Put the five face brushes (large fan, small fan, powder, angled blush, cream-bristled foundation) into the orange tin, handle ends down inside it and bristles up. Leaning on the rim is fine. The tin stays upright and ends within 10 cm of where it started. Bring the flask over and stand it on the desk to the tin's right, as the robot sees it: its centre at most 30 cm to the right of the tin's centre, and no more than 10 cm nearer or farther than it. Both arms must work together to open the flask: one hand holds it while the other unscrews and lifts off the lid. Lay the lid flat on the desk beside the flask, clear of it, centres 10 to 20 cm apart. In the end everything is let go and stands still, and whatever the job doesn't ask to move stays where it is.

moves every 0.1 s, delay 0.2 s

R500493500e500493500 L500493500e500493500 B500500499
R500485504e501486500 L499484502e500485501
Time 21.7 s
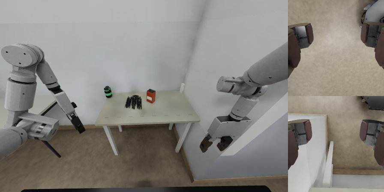C536 R609654322501600497400501497101e580482281 L392626346503600494576493435102e364583317 E500536

R500482505e501481503 L499481503e501481500
R500481504e501479504 L499479502e501480499
R499481504e501480502 L499480501e500480500
R499482505e500480504 L499480502e501481499
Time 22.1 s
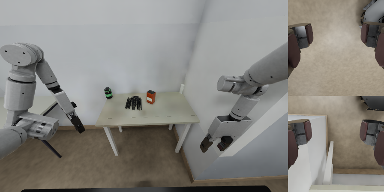C536 R608656321501600497400501496101e580484280 L391628343504600494576493436102e363586313 E500536

R500480504e500478505 L499479502e501479499
R500481503e501480503 L500480502e501480500
R500481504e501481501 L499480501e500481500
R500482505e501480503 L499480502e501481500
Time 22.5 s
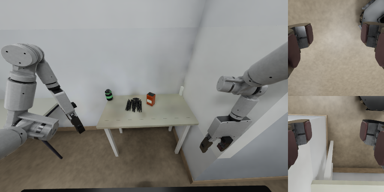C536 R609659320501600497400501498101e579486279 L392631344503600493576493435102e363588316 E500536

R500480504e501479504 L499479502e501480499
R499481504e501481501 L499480502e500481500
R499482505e500480504 L499481502e500481499
R500480504e500478504 L499479501e501480499
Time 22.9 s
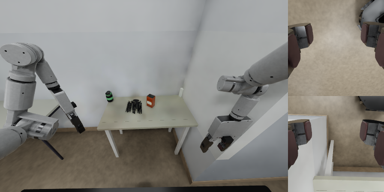C535 R608654325501600496400501497101e578482283 L391626348504600494576493435102e362584319 E500536

R500481504e501480502 L499480501e501480500
R500481504e501481501 L499480502e500480500
R499482505e500480503 L499480503e501481500
R499480504e500478504 L499479502e501480500
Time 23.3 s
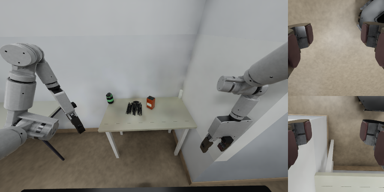C536 R610660324501600496400501497101e581488283 L393632348504600493576493435102e364590319 E500536

R500481503e501480502 L499480501e500480500
R500481504e501481500 L499480502e500481500
R500482505e501480503 L499481503e501481500
R500480504e501479503 L499479502e501480500
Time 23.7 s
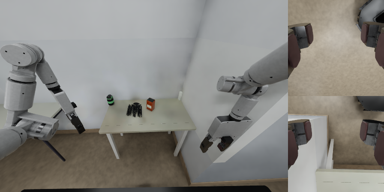C536 R605656323501600497400501497101e576484282 L388628346504600493576493435102e360586317 E500536

R499485504e501485501 L500484501e501484500
R499493505e500491504 L500491502e501492499
R500496503e501495503 L499495501e500496500
R500499504e501499501 L499498502e500498500
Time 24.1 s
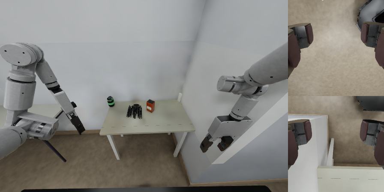C535 R607654323501600497400501497101e578483282 L390626347504600494576493435102e362584317 E500536

R500499504e501499501 L499498502e500498500
R500499504e501499500 L499497502e501498501
R499498504 L499497502
R500499503 L499498501
R500499502
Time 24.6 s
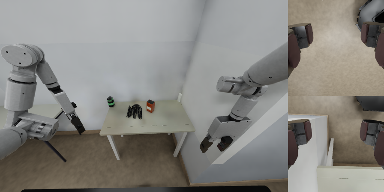C536 R606658320501600497400501498101e577485279 L389629345503600493576493435102e361587316 E500536

hold
B504503497
B508506495
B512508492
B515510491
B516511490
B517511489
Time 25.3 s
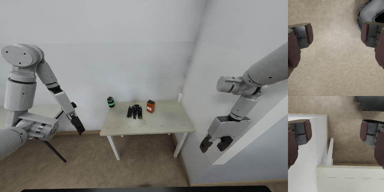C536 R606658324501600497400501497101e577486283 L389630348503600494576493435102e360587318 E500536

B517511489
B517511489
B516511489
B516511489
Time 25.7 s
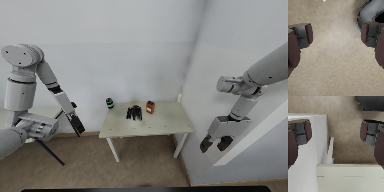C535 R605657325501600497400501496101e577485284 L388629347504600494577493436102e360586317 E500536

B516511489
B516511488
B517511488
B517511488
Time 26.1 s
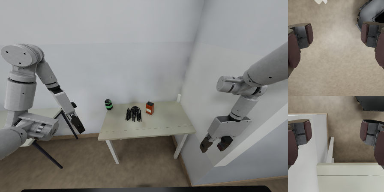C536 R607656324501600497400501497101e578484283 L390628348503600494576493436102e362586318 E500536

B517511488
B516511489
B516511489
B516511489
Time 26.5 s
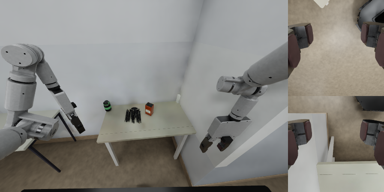C536 R607658323501600497400501497101e578486283 L390630347503600494576493436102e361587318 E500536

B516511489
B516511488
B516511488
B516511488
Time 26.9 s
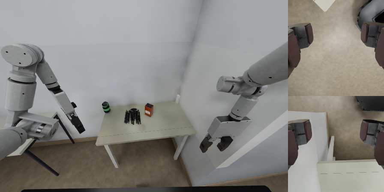C536 R609661327501600497400501495101e580489285 L391633346504600494577493437102e363590317 E500536

B516511488
B517511489
B517511489
B517511489
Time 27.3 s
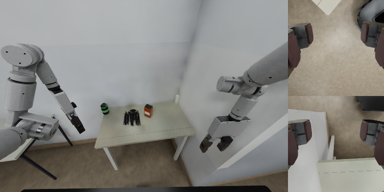C536 R609660322501600497400501496101e580488281 L391632345503600494576493436102e363589315 E500536

B516511489
B516511488
B516511488
B516511489
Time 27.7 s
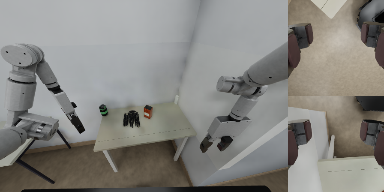C536 R606657325501600497400501497101e577485284 L389628349503600494576493436102e361586319 E500536

B516511489
B516511488
B516511488
B516511488
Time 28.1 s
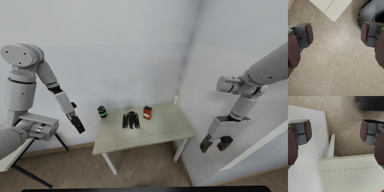C536 R606658322501600497400501497101e577486281 L388630346503600494576493436102e360587317 E500536

B516511489
B516511489
B516511489
B517511489
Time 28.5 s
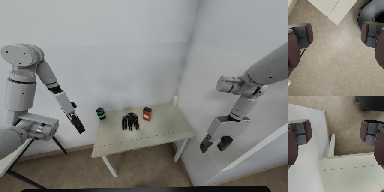C536 R606659321501600497400501498101e577487280 L389631346503600494576493435102e361588317 E500536

B517511489
B517511488
B516511488
B516511488
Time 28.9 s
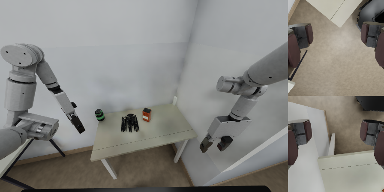C535 R606657322501600497400501497101e577485281 L389629347503600494576493435102e361586318 E500536

B516511489
B516511489
B516511488
B516511489
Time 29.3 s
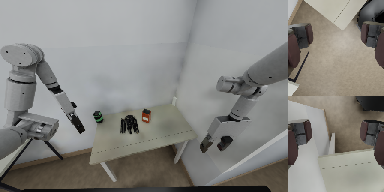C536 R607659320501600497400501498101e577486279 L390630346503600493575493435102e362588317 E500536

B516511489
B516511488
B516511488
B516511489
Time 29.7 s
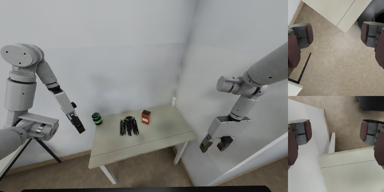C536 R603655325501600497400501497101e574483284 L386627348503600494576493435102e358585319 E500536

B516511489
B516511489
B516511488
B516511488
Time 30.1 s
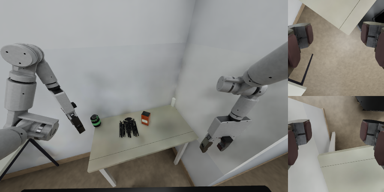C536 R605658322501600497400501498101e575486281 L388630347503600494576493435102e359588318 E500536

B516511488
B516511488
B516511489
B516511489
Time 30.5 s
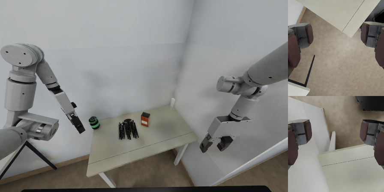C535 R610655326501600497400501495101e582483285 L392627345504600494578493437102e365584315 E500536

B516511489
B516511489
B516511489
B516511488
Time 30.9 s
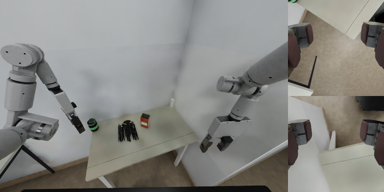C536 R607657323501600497400501497101e578485282 L390629346503600494576493436102e362587317 E500536

B516511488
B516511488
B516511488
B516511489
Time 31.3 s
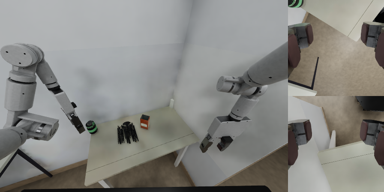C536 R606658322501600497400501497101e577485281 L389629346503600494576493435102e361587317 E500536

B516512489
B516512489
B516512489
B516511488
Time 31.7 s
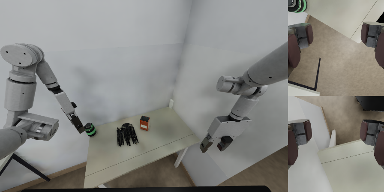C535 R610656325501600497400501496101e582484284 L393628347503600494576493436102e365586318 E500536

B516511488
B516511488
B516511489
B516511489
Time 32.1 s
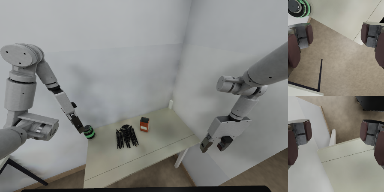C536 R605656319501600497400501497101e576484278 L388628342503600494576493436102e359586313 E500536

B516511489
B516511489
B516511488
B516511488
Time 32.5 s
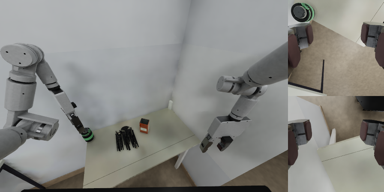C535 R607655318501600497400501497101e577483277 L390627343503600494576493435102e361585314 E500536

B516511488
B516511489
B516511489
B516511489
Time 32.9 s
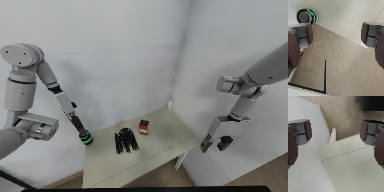C536 R607658322501600497400501498101e577485281 L390629347503600493576493435102e361587318 E500536

B516511489
B516511488
B516512488
B512509491
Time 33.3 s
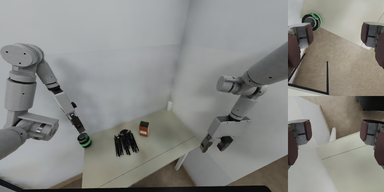C536 R605658322501600497400501498101e576486281 L388630348503600493576493435102e360588319 E500536

B508506494
B504504496
hold
hold
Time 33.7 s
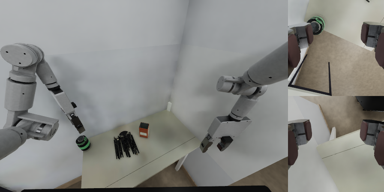C536 R606659319501600497400501497101e577487278 L389631342503600494576493436102e361589312 E500536

hold
hold
hold
E590586
E590586
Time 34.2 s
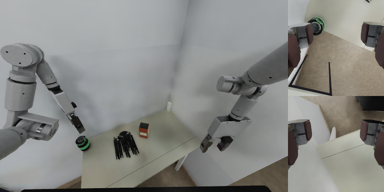C536 R606659319501600497400501497101e577487278 L389631342503600494576493436102e361589312 E502538

E547543
E509508
hold
hold
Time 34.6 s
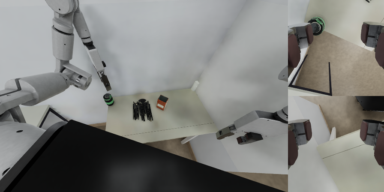C552 R628652286500600497404501527101e588480255 L429624374501600493553493415102e393581355 E518553

L498502500500501498500
L495504500500502496500
L487509500500505493500e455504491
L482513500501508489500e440508484
L470519500502510485500
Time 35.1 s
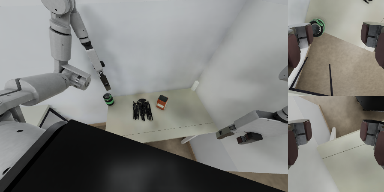C552 R628652285500600497404501528101e588480255 L428625375506600493549491413102e388584353 E518553

L468524499503512482500
L465526499504511481500
L465527499504511480500
L465529498505510480500
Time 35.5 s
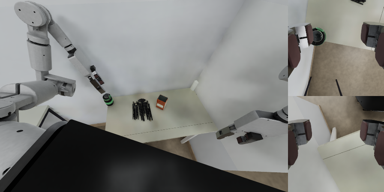C552 R628652286500600497404501528101e588480255 L417633375529596495530486406102e365593341 E518553

L466530498507509479500
L470533499508506478500
L473537500507503477500
L476540501507499477500
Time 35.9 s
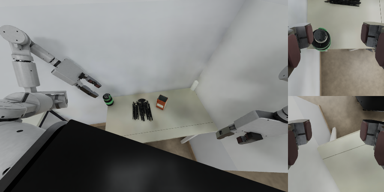C552 R628652286500600497404501527101e588480255 L404644375556583498509492401102e353609321 E518553

L480542502507495477500
L485545503506492476500
L488546504505491476500
L492545504503490477500
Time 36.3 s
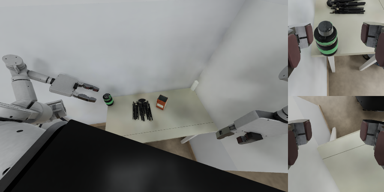C552 R628652286500600497404501527101e588480255 L394661377581559509509503400102e351618307 E518553

L495540505501490479500
L497524503500493488500
L497517503499494490500
L499521503501492490500
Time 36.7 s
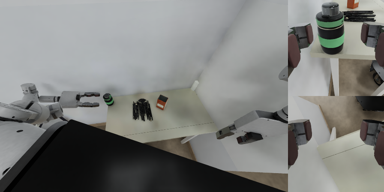C552 R628652286500600497404501527101e588480255 L391680378592531523523503403102e348617306 E518553

R501502501 L497516502499496491500
L498511501500500494500e491519497
R500497500 L498512501500500495500
R500494500 L498510500500500496500
